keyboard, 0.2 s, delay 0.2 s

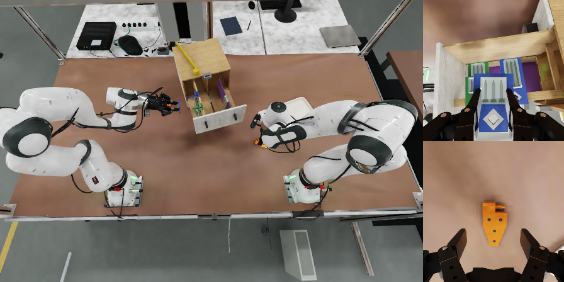R 291 1124 518, 0 100 0, 48 0 88, 77. L -214 946 643, 82 55 19, -16 -9 98, 34. Camera 1192, -2 91 41, 100 2 0

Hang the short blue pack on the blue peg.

L> d5 f7 w4 q1 l1 x34
